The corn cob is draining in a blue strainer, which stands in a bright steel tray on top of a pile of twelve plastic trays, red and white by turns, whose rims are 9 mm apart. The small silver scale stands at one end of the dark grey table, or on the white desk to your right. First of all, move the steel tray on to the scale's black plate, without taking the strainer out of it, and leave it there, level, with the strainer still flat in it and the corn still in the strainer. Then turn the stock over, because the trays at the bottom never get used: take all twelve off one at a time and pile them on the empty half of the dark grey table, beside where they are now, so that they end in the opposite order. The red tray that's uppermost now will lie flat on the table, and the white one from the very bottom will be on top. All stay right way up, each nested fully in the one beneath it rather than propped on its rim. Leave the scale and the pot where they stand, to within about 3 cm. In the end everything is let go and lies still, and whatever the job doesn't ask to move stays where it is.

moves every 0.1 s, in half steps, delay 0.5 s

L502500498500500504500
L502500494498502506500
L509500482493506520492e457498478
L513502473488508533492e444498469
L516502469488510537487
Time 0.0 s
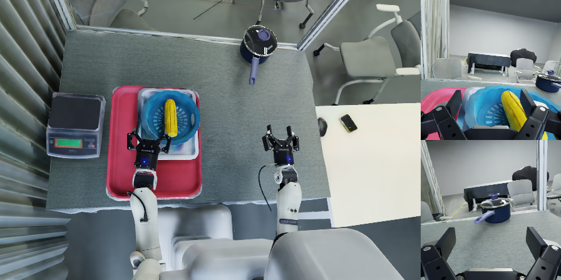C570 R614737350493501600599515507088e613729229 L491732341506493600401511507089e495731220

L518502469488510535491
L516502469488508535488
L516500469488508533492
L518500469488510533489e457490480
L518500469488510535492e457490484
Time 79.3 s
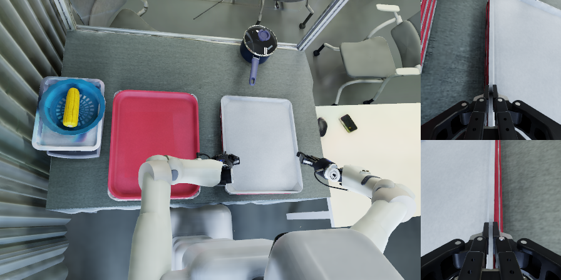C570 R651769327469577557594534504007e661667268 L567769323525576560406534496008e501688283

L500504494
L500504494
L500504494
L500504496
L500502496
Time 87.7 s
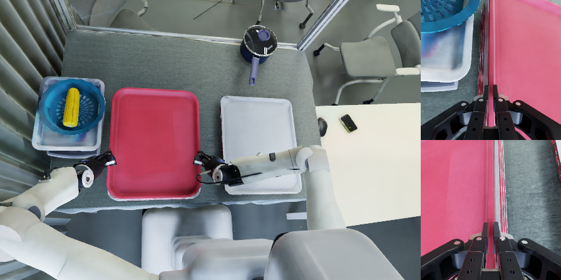C570 R538756319470577556594534504009e609674294 L454756314526577558406534496009e431656250

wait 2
R530496502 L530496504
R558494505 L560494505
R574494508 L574492508
R574498508 L574494506
R576500508 L576498506
R576500506 L576500506
R576502506 L576500504
R576502506 L576500504
R576502506 L576502504
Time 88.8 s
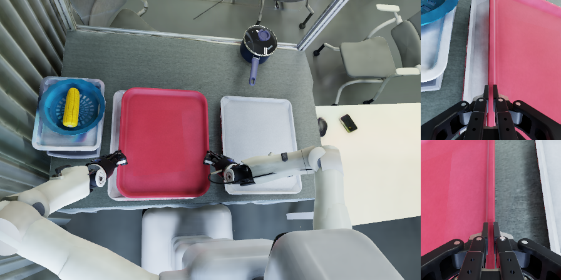C570 R550754319469577556594535504009e619671293 L466755315525577559406534496009e433656254

R576502504 L576502502
R576502504 L576502502
R576502504 L576502502
R576502506 L576502504
R576502504 L576502502
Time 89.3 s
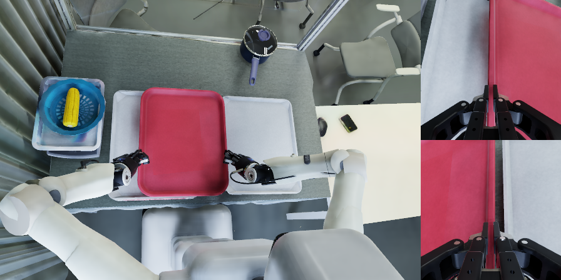C570 R568754321469577556594535504009e633666289 L485755317525577559406534496009e439659262

R576500506 L576500502
R576502506 L576502502
R576502506 L576502502
R576500506 L576502502
R576500506 L576500502
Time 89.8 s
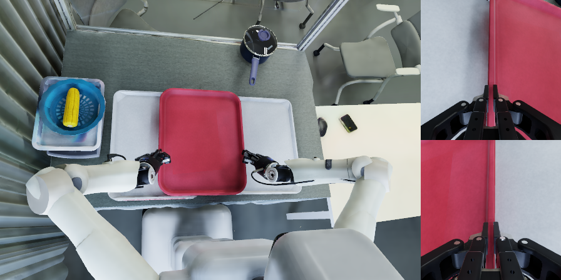C570 R587754322469577556594535505009e645661283 L503755318525577559406534496009e448663271

R578500506 L576502502
R576502506 L576502502
R576500506 L576502502
R578500506 L576502502
R576500504 L574502502
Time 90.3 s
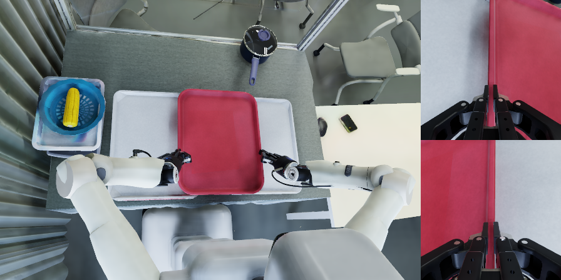C570 R605754324469577556594535505009e655657276 L521754320525577559406534496009e460668279

R576502504 L574502500
R576502506 L576502500
R576502506 L574502502
R576508504 L574510500
R576516502 L574516498
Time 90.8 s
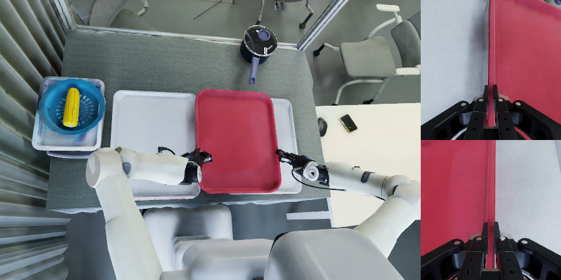C570 R623754325469577556594535504009e662655268 L540754321525577559406534496009e474673284

R572518500 L570518496
R544512498 L542512496
R528524497 L526524495
R524534499 L522534497
R522538495 L520536493
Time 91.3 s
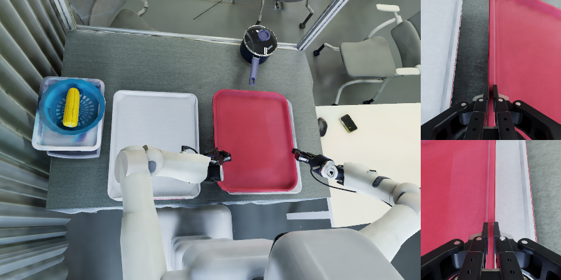C570 R641755327469576556594535505009e665656264 L558756323525576559406534496009e488677287

R516528495 L514528495
R510524497 L508524494
R504522498 L502522496
R502522496 L500520496
R504518496 L502518496
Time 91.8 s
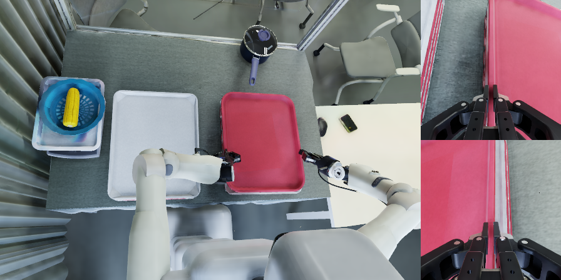C570 R649761327469576557594535504009e664660265 L566761323526576559406535496009e498682286

R504518496 L502518496
R504518498 L502518496
R502516498 L502516494e499522490
R502510496 L500512494e496518492
R502506496 L500508492
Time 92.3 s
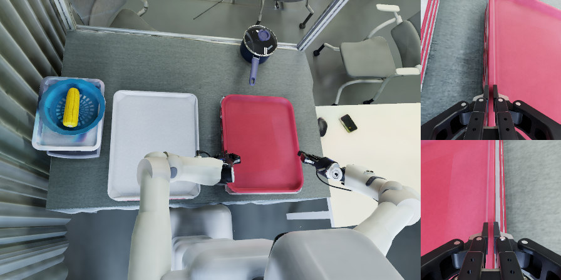C570 R650765327469577556594535504009e662664266 L567766323526577559406535496009e500685285

R502504498 L500506494
R502502498 L500506494
L500504494
L500504494
L500504496
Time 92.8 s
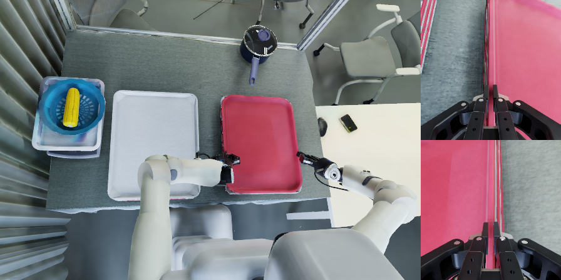C570 R650768327470577556594534504009e661666267 L567768323526576560406535497009e500687284

L500504496
hold
hold
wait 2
R500502500500500500522 L500500500500500500522
R500502500500500500522 L500500500500500500522
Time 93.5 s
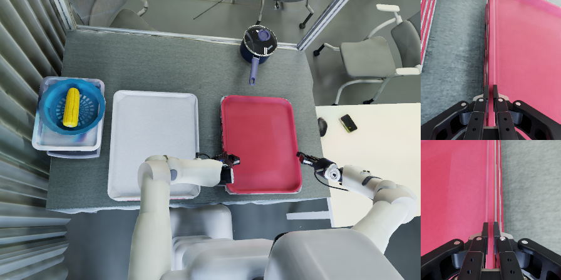C570 R650768327469577556594534504009e662666267 L567768323526577559406535496009e500687284

R498484498500498500516 L500482502502500500517
R498466498 L500462502
R496458504 L496454506
R488460503 L490458507
R464464500 L464464504
R446466499 L444464503
R430476500 L430476504
R428486500 L428484502
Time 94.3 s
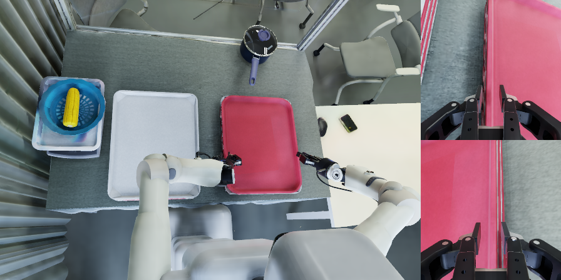C570 R650762326469577556594534504029e663662265 L566763322526577558406534496030e496685285

R426492498 L428490502
R424494498 L428492502e444470497
R422496496 L426496500e444470493
R424496496 L426496502
R424498496 L428496500
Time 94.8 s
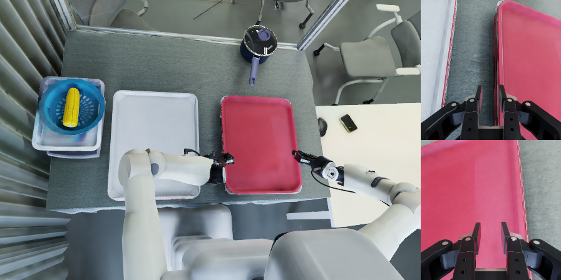C570 R638757325470577556594534504029e664656265 L553758321526577558406535496030e485679285

R422498496 L426496500
R424500494 L428496500
R424500494 L428496500
R422502492 L426494500
R422502492 L426496500
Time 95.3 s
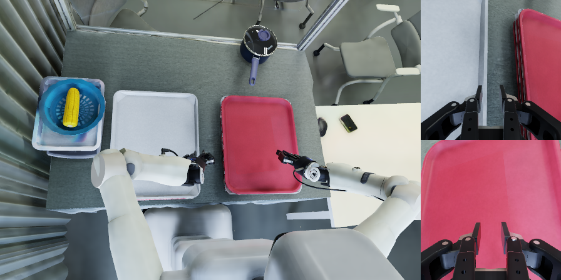C570 R619756325470577557594534504029e660656271 L535757320526577559406535496030e470674283

R424502492 L428496500
R422500492 L426496498
R424500490 L426496498
R424502490 L428496498
R422502492 L428494498
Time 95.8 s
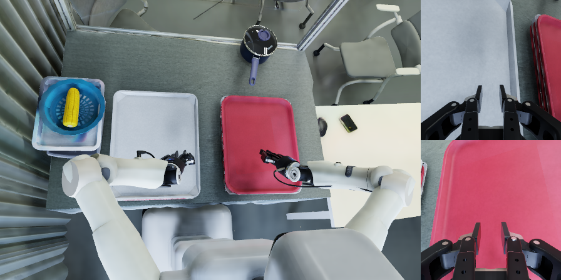C570 R601756324470577557594534504029e652659278 L517757319526577559406535496030e457669277

R422502492 L428494500
R422500492 L426496502
R424500492 L424496500
R424500492 L426496500
R424502492 L426496500
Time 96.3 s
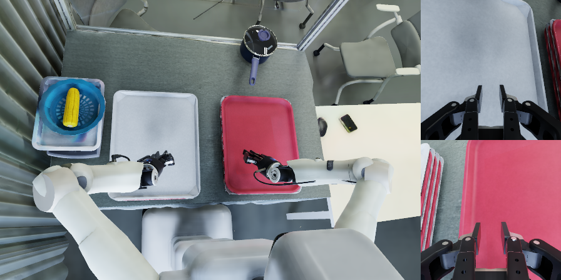C570 R583756322470577556594534504029e642663285 L499757317526577558406535496030e446664269

R422502492 L426496500
R424500492 L426496498
R426502492 L428496498
R432502492 L434498499
R442502491 L444498501
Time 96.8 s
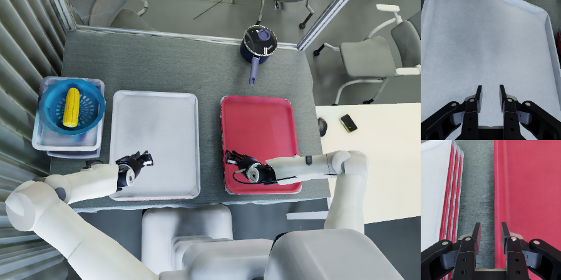C570 R564756321470577556594534504029e629668290 L481757316526577558406535497030e438660261

R452502493 L456498502
R470502496 L472498501
R476506497 L478502499
R478508497 L478506499
R476508495 L478508499
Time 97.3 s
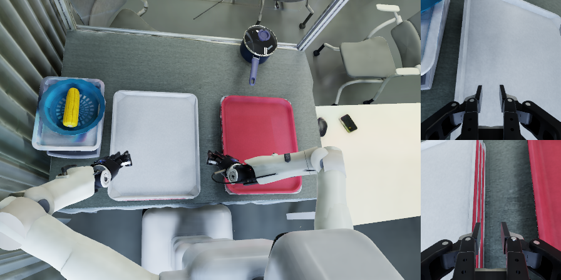C570 R548757320470577556594534504029e617673293 L464757315526577559406535496030e433658254

R482506497 L484506499
R484506497 L486506497
R484506497 L486504497
R482506495 L484504497
R484504497 L486504499
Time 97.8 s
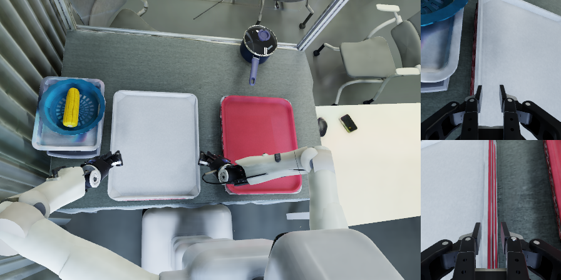C570 R541758319469577556594534505029e611675293 L458758315526576559406535496030e432658252

R490502497 L492502500
R494500498
R496500498
hold
hold
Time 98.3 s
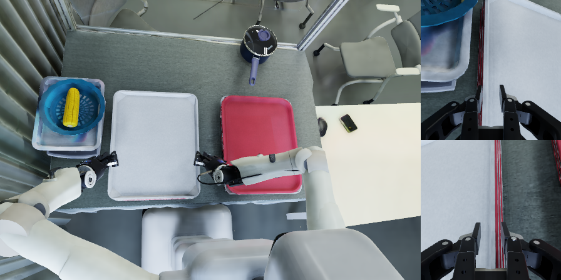C570 R538759319469577556594534505029e608677293 L454760315526576559406535496030e432659252

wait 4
R500514500 L500512502
R500526502 L500524502
R500526498498502500493 L502526500498500500492
R500518498500502500493 L502518500498500500492
R500510498500500500473 L504508502500500500473
R502504500500498500477 L504504502500500500477
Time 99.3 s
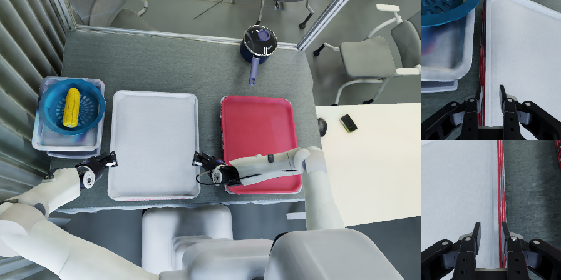C570 R537760319469577556594535505029e607678293 L453760315526576559406534496030e432660252

R500500500500500500489 L504502502500500500489
R500500500500500500493 L504502500500500500493
R500500500500500500493 L502502500500500500493
R500500500500500500493 L502502500500500500493
R500492500 L502494500
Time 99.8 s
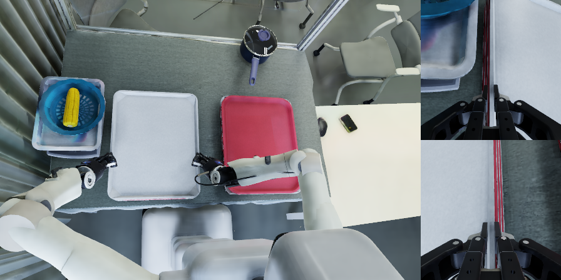C570 R537764319469577556594535504008e606680292 L453764315525577559406534496008e433662254

R500486500 L502488500
R500470502 L502470502
R500456504 L502456504
R498468506 L502468506
R498488504 L502488504
hold
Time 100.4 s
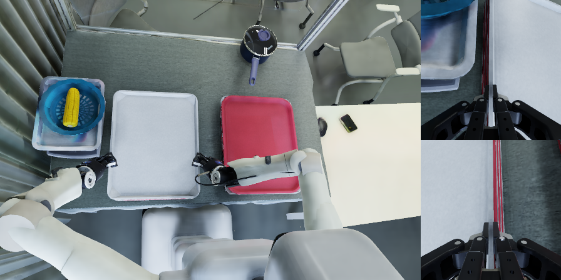C570 R538763319470577556594534504008e606679293 L454763315525577558406534496008e433661253

hold
R502496502 L506496502
R506494502 L508494502
R534492504 L536494504
R560492505 L562494505
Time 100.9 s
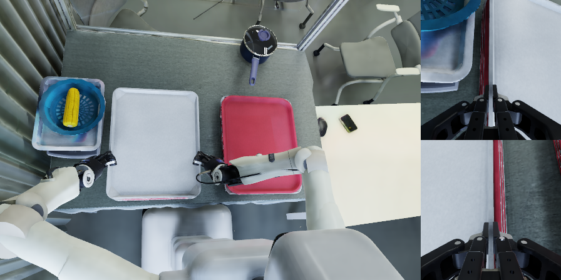C570 R538758319470577556594534504008e608676293 L454758315525577559406534496008e432658251

R574496510 L578494508
R574496510 L578494510
R574496508 L576496508
R574498508 L576496508
R574498508 L576498506
R574498508 L576498506
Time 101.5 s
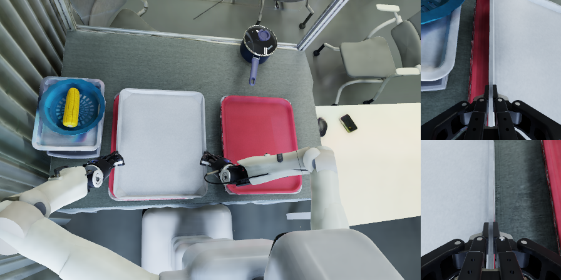C570 R547757319469577556594535504008e616673293 L463758315524577559406533496008e433658254

R574498506 L576498506
R576500506 L578498506
R574500506 L576498506
R574498506 L576498506
R576498506 L578500506
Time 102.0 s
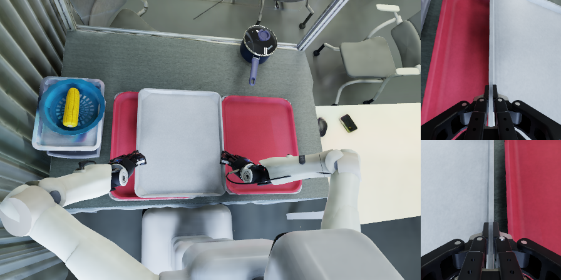C570 R566757321469577556594535504008e630668290 L482757317525577559406533496008e439660262

R574498506 L576500506
R574500508 L576498504
R574498508 L576498504
R574498508 L576498504
R576498508 L578498506
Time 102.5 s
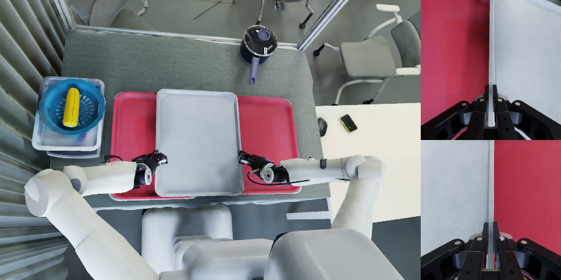C570 R584757322469577556594535504008e643663284 L500757318525577559406533496008e447664270

R576498508 L578498506
R574498508 L576500504
R574498508 L576500504
R576498508 L578498504
R574498508 L576498504
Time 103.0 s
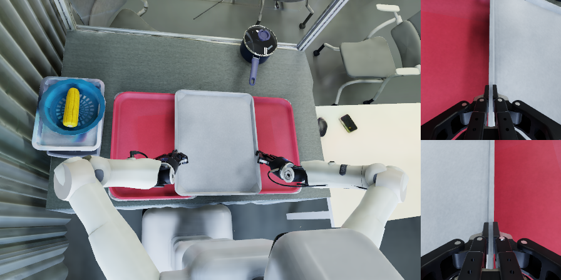C570 R602757323469577555594535504008e653659277 L518757319525577559406533496008e459669278

R574498508 L576500504
R576498508 L578500504
R574498508 L576498504
R574500506 L576500504
R574502506 L576502502
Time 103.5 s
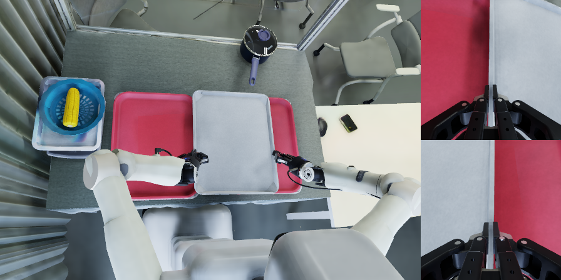C570 R621757324469577555594535504008e660657270 L537757321525577559406533496008e472674284

R570504504 L572504500
R544504502 L544502500
R534512502 L534510500
R534518502 L536518500
R534518500 L536518500
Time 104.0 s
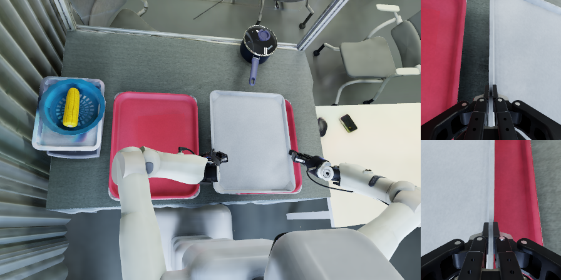C570 R639757326469577556594535504008e664657265 L555757322525577559406534496008e487678286

R524514501 L526514499
R510516501 L512514499
R502518500 L504518498
R502518500 L502518498
R502516500 L502516498
